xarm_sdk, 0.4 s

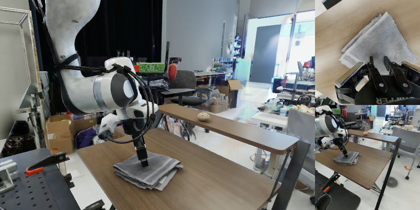R 578 63 40, 19 -9 -98, 41 91 0, 33. Camera 269 -426 379, 58 78 -24, 80 -60 0
arm.set_servo_cartesian([577.7, 63.4, 40.4, -179.9, 11.9, 155.6])
arm.set_gripper_position(315)

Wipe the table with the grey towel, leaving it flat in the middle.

arm.set_servo_cartesian([579.4, 63.1, 38.0, -179.6, 11.9, 155.6])
arm.set_gripper_position(2)
